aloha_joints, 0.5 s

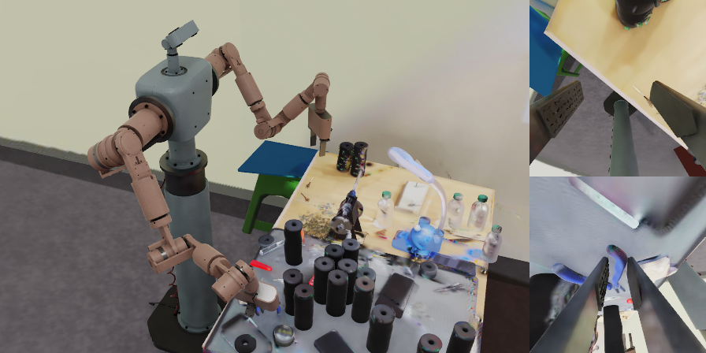R joints -59 73 121 -71 19 121 67, 470 -429 30, -4 42 -90, -100 4 7, 21. L joints -127 -107 86 -103 26 138 -28, 427 416 123, 0 2 -100, 65 -76 -2, 82. Camera 869 -1475 1293, -28 78 -56, 94 34 0
[-2.225, -1.865, 1.503, -1.792, 0.452, 2.406, -0.489, 1.00, -1.028, 1.272, 2.109, -1.237, 0.335, 2.117, 1.164, 0.26]

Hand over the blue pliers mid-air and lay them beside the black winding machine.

[-2.240, -1.993, 1.520, -1.794, 0.515, 2.405, -0.701, 0.53, -1.025, 1.294, 2.110, -1.346, 0.340, 2.211, 1.206, 0.00]
